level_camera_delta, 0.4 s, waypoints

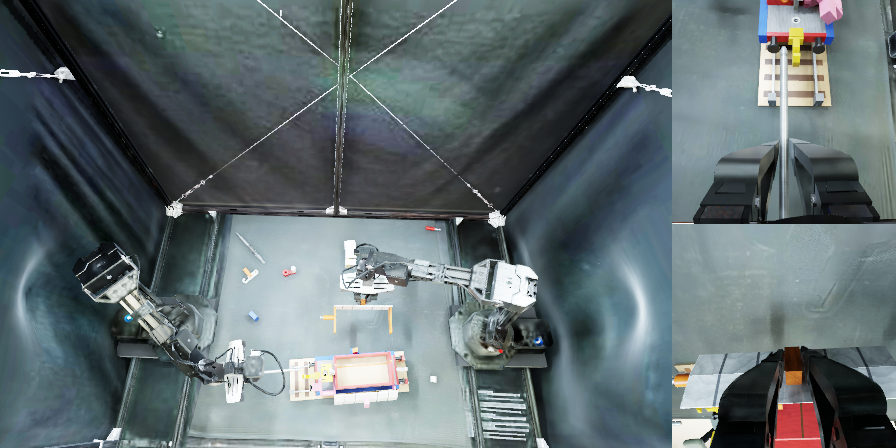R 107 1108 301, -4 98 -17, 100 4 -3, 12. L -186 1135 103, 57 82 3, 8 -2 -100, 7. Camera 1235, 2 89 45, 100 -2 0

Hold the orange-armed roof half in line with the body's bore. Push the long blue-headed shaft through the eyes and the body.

R489509471499492498488 L499499498500501500493
